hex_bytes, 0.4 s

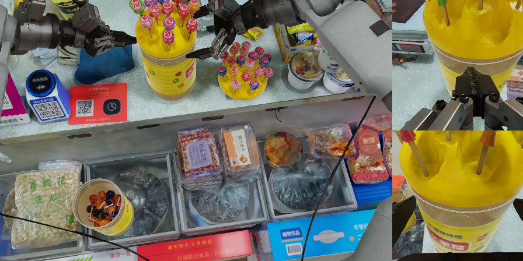R -26 711 514, -90 44 -4, -4 0 100, 100. L -142 705 503, 79 55 27, 33 0 -94, 0. Camera 925, 0 93 37, 100 0 0

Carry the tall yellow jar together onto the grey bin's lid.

82C5BA8407D77FF8020007A0A197627F0801810FFF
